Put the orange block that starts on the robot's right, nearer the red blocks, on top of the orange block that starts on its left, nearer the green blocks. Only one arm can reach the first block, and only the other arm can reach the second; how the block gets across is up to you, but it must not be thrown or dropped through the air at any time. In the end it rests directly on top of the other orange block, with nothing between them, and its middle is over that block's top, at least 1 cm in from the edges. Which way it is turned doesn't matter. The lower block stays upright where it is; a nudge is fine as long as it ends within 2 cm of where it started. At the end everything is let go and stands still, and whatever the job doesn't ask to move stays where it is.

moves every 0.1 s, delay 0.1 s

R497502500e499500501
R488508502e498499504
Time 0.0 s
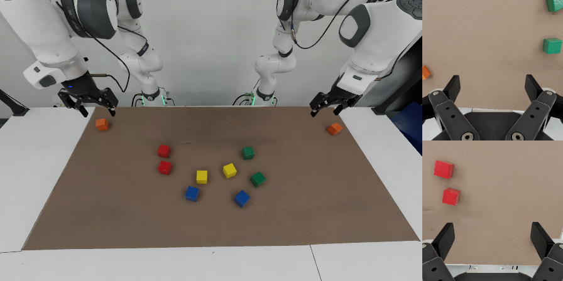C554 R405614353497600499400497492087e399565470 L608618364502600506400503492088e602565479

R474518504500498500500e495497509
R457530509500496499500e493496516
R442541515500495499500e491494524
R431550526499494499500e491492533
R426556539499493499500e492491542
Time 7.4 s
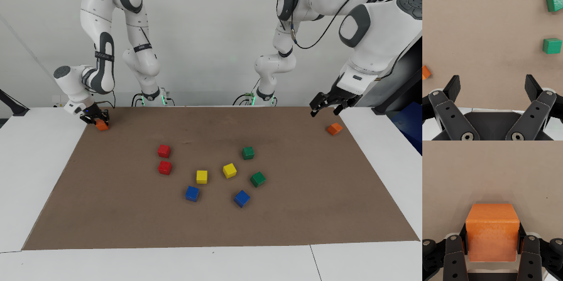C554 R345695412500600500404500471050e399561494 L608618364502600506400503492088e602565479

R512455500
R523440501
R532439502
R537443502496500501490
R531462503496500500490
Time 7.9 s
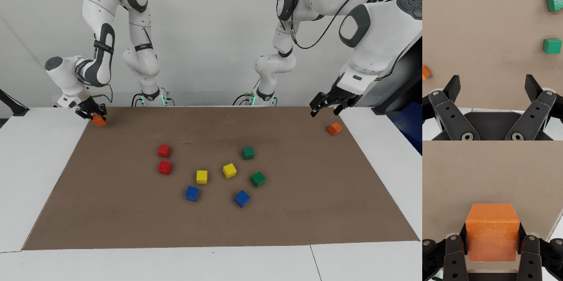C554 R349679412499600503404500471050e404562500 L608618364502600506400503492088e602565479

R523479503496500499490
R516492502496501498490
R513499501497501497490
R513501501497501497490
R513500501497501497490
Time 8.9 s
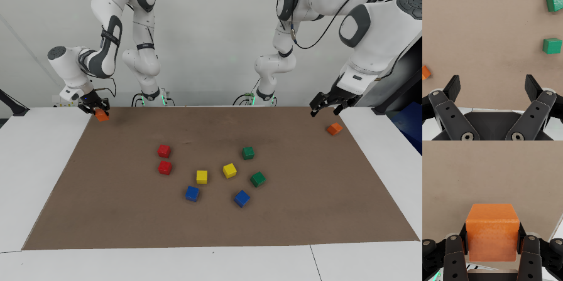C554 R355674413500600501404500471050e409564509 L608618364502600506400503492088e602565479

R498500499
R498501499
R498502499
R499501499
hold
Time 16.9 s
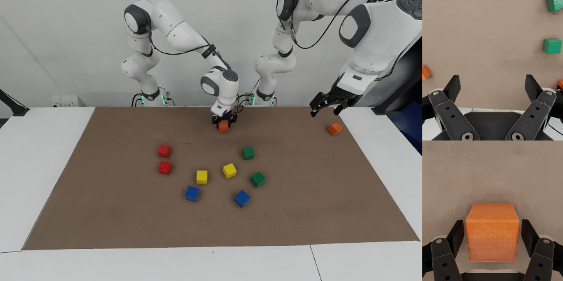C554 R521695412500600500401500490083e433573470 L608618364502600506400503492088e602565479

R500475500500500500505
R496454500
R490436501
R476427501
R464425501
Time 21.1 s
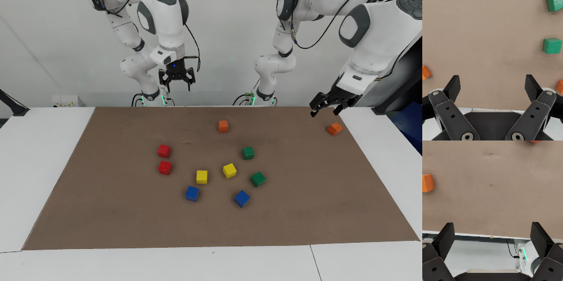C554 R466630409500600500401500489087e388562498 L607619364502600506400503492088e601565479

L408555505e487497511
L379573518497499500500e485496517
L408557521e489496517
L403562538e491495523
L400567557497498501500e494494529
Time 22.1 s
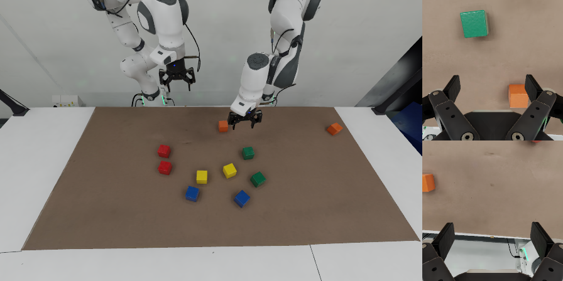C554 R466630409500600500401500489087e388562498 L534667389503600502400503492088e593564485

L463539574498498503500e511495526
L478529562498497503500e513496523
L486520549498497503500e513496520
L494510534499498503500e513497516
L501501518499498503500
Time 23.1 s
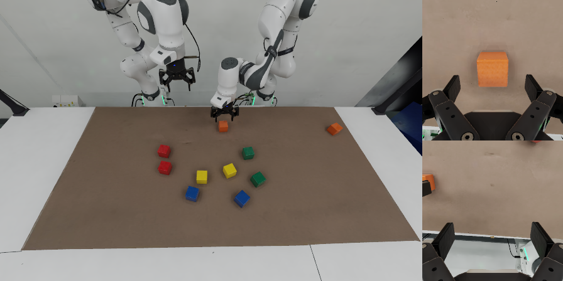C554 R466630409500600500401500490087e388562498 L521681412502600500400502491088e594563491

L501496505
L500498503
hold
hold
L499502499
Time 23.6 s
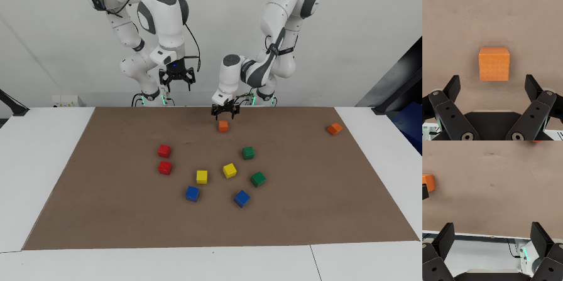C554 R466630409500600500401500490087e388562498 L522680414500600500400500490088e595562493

L499501498
L499501498
L499501498
L499501498
L499501499
L499501499
L499501499
L499509499
L499517498
L499526499
L499530499
L500529499
L500524499
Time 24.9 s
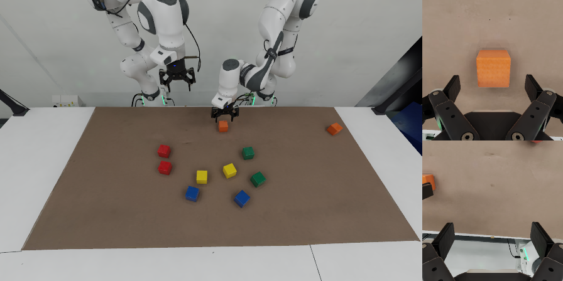C554 R466630409500600500401500490087e388562498 L522687414500600500400500490088e593563491

L500516499
L500512500
L500510500
L500511500
L501512500
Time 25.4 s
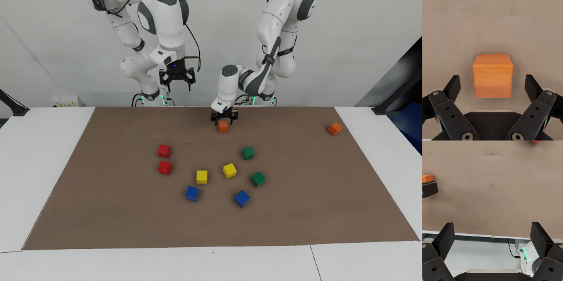C554 R466630409500600500401500490087e388562498 L521691413500600500400500490088e590563488

L501513500
L500512500
L500509500
L500506500
L500504500
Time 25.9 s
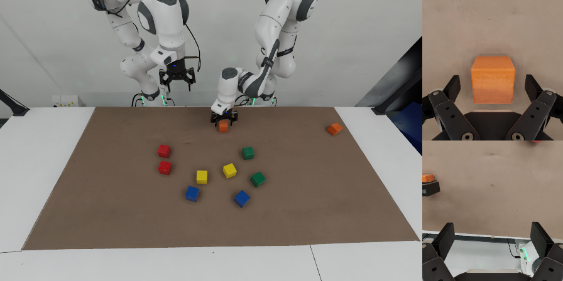C554 R466630409500600500401500490087e388562498 L521694413500600500400500490088e589564487

L500503500
L500503500
L501502500
hold
hold
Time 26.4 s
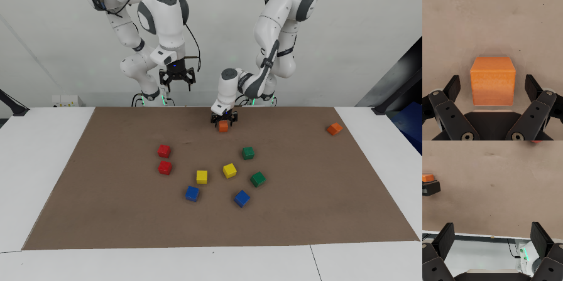C554 R466630409500600500401500490087e388562498 L521695413500600500400500490088e589564486

hold
hold
L500500500500500500460
L500500500500500500460
L500499500500500500460
L500499500500500500460
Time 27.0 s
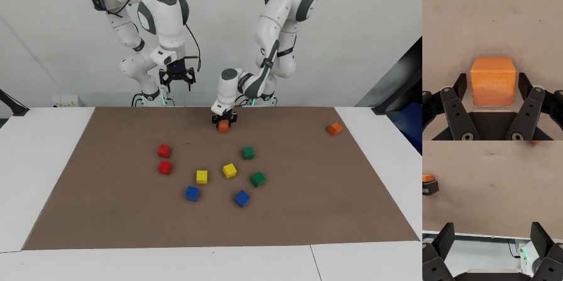C554 R466630409500600500401500490087e388562498 L521695414500600500400500490057e589564486

L500499500500500500460
L500499500500500500460
L500499500500500500460
L500499500500500500460
L502486500
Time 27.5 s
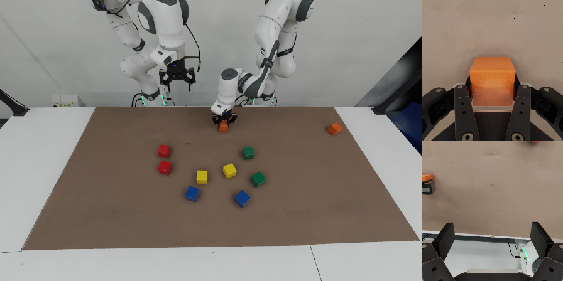C554 R466630409500600500401500490087e388562498 L521695413500600500400500490050e590564487

L503473500
L513454500
L525438500
L532436501
L536441502
L528460503
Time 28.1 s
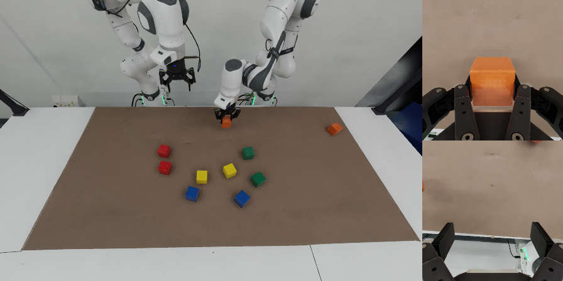C554 R466630409500600500401500490087e388562498 L527679412500600500401500488050e596562493

L520478504
L513491504
L509498504500503499490
L508498503500503499490
L508496502500503499490
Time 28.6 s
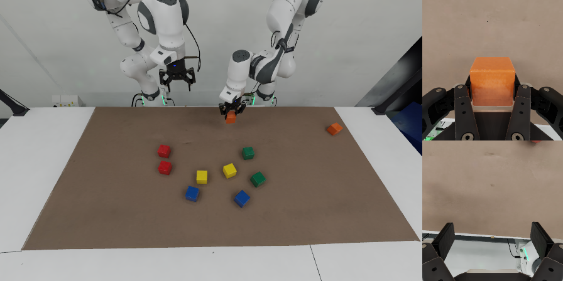C554 R466630409500600500401500490087e388562498 L530675413499600500401499488050e601562498

L507495501
L506495501
L505495501
L503497501
L502499501
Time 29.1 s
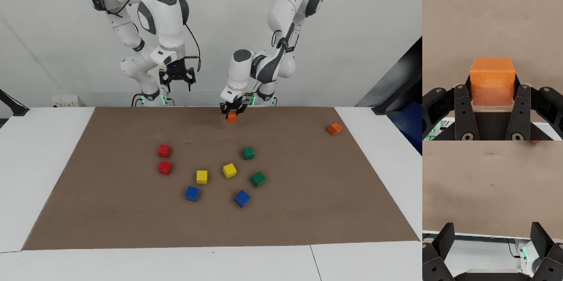C554 R466630409500600500401500490087e388562498 L531673413500600501401500490050e602562499

hold
hold
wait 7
L502500496e499500499
L509500490e498500498
L520500480500498500490e497500497
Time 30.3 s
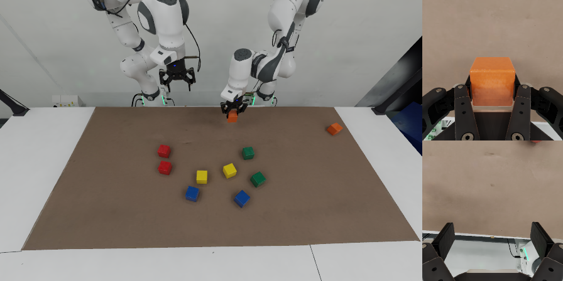C554 R466630409500600500401500490087e388562498 L532673413500600500401500490050e602562499

L533500470500497500490e497500496
L547500460500497500490e496500495
L561500453500496500490e495500493
L573500449500495500490e494500491
L585500448500495500490e494500488
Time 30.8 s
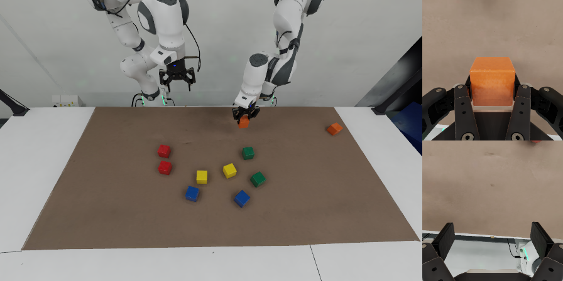C554 R466630409500600500401500490087e388562498 L552673400501600500401501484050e602562499

L596500450501494500490e494500485
L606501454501494500490e495500482
L614502461501493500490e496501479
L621503470502493501490e498501478
L625503481502493501490e501501477
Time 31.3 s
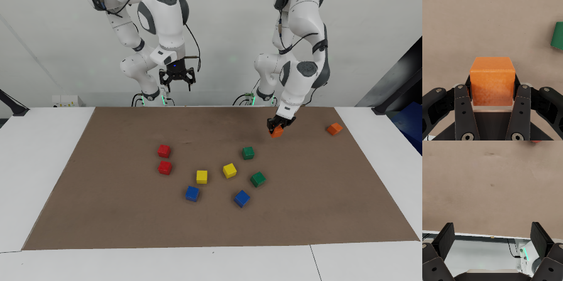C554 R466630409500600500401500490087e388562498 L596672386501600499403501474050e602562498

L626503493502493501490e504501477
L624503504502493502490e507501478
L619503515501493502490e510502480
L613503523501493502490e512502482
L604503530501494503490e513502483
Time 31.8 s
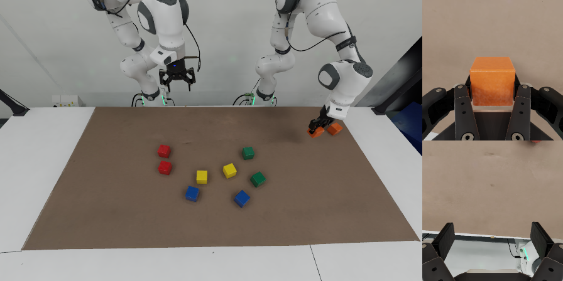C554 R466630409500600500401500490087e388562498 L647672391503600500407502464050e603562495

L595503534501494503490e514502484
L583503535500495503490e515502486
L569503533500496503490e515502487
L554503527500497503490e514502489
L540503519499498504490e513502489
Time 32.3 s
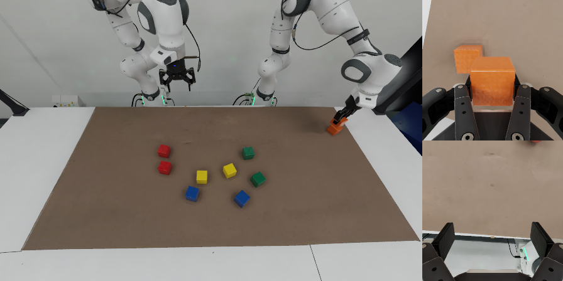C554 R466630409500600500401500490087e388562498 L681671409503600501410503457050e606562494

L525504509499499504490e512502490
L512504499499499504490e510502490
L503504492499500504490
L499504488499500504490
L499503488499500504490
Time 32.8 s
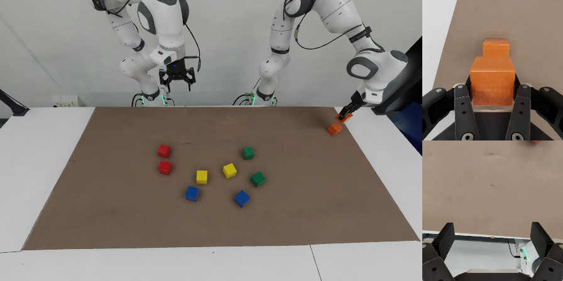C554 R466630409500600500401500490087e388562498 L687671414503600501410503456050e607562493

L500503489499500504490
L501503490499500504490
L502504492499500503490
L502503495
L501502497
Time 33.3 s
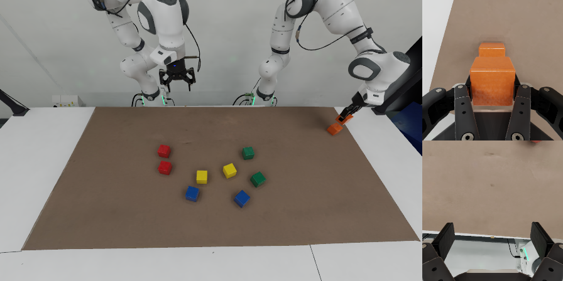C554 R466630409500600500401500490087e388562498 L687672411500600501410500455050e608562491

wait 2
L499498501
L498498502
L498499502
L498499502
L498499502
L498499502
L498499502
L499507502
L499514502
L499519501
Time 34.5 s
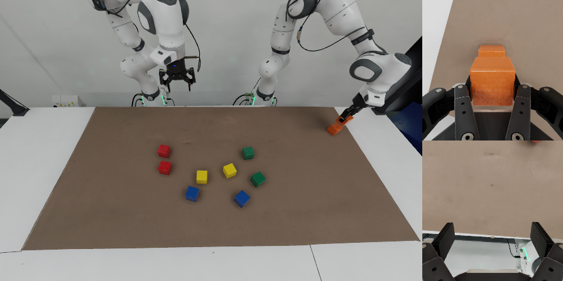C554 R466630409500600500401500490087e388562498 L687673411499600501410500456050e610563490

L501517500
L503517498
L504517497
L505517496
L505518496
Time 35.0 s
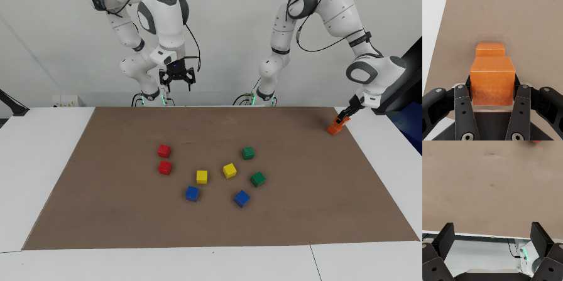C554 R466630409500600500401500490087e388562498 L686677412499600501410500456050e610563490

L505518496
L505518496
L505516496
L505513496
L505510496
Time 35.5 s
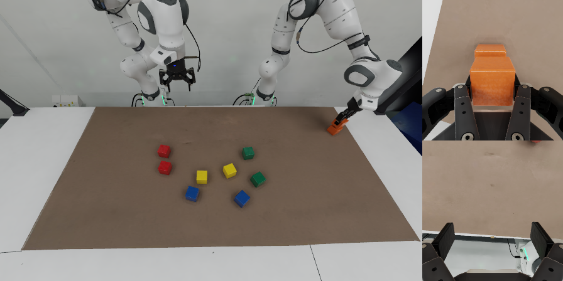C554 R466630409500600500401500490087e388562498 L686681412499600501410500456050e611563489

L505509496
L505508496
L504507497
L503505498
L502503499
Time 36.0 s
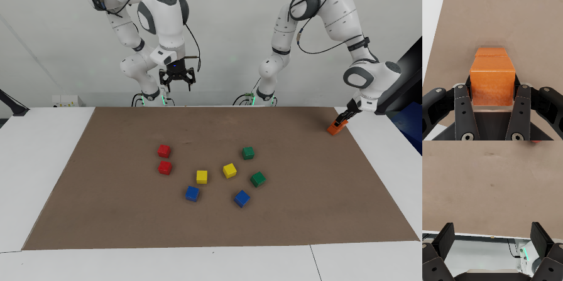C554 R466630409500600500401500490087e388562498 L687683411500600500410500456050e612563488

hold
hold
L501500499500500500538
L501500499500500500538
L501500499500500500538
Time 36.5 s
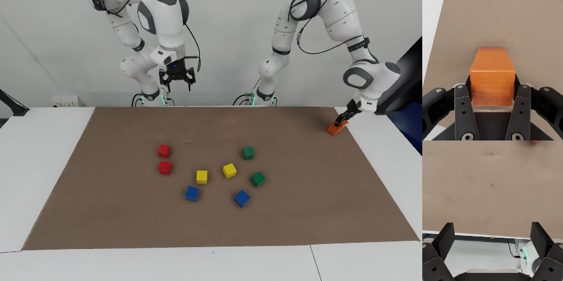C554 R466630409500600500401500490087e388562498 L688683411500600500410500456056e612563487

L501500499500500500532
L500487500500500500519
L500474500500500500507
L500454500
L497438503
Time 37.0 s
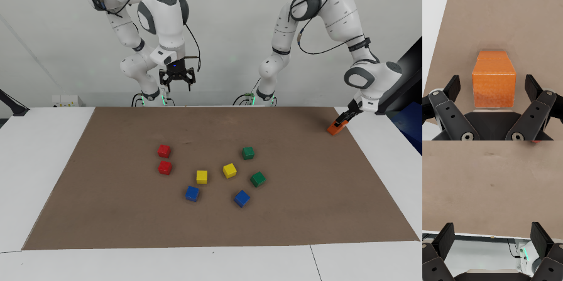C554 R466630409500600500401500490087e388562498 L689680410500600500410500456088e612563488

L495434505
L494437507
L493457508
L493475508
L493489508
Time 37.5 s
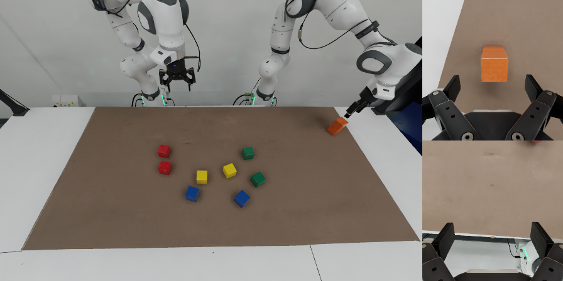C554 R466630409500600500401500490087e388562498 L689662409501600499410500456088e608562492

L493495507
L495495506
L496495505
L497495504
L498497503
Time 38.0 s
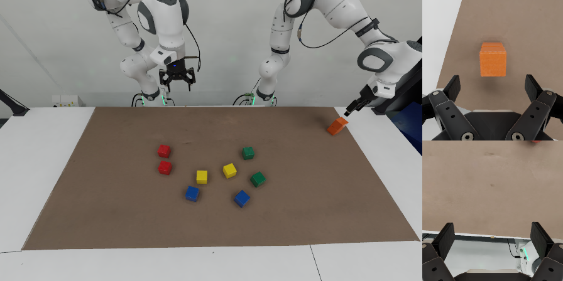C554 R466630409500600500401500490087e388562498 L688660411500600500410500456088e607562493

L499500502
L499502501
L500503501
L500502500
hold
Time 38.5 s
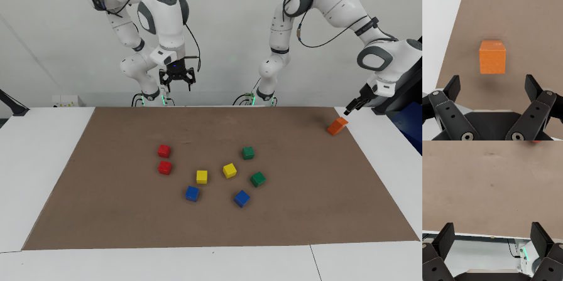C554 R466630409500600500401500490087e388562498 L687660411499600500410500456088e606562494

hold
hold
hold
hold
hold
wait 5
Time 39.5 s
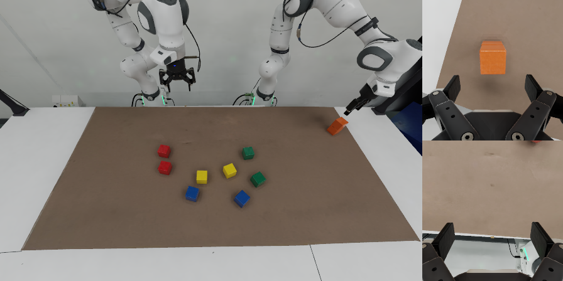C554 R466630409500600500401500490087e388562498 L688660411500600500410500456088e606562494

hold
hold
hold
hold
hold
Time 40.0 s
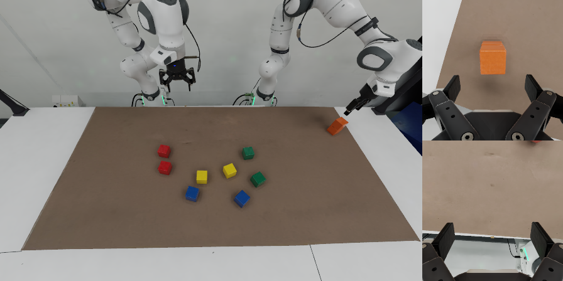C554 R466630409500600500401500490087e388562498 L688660411500600500410500456088e606562494

done
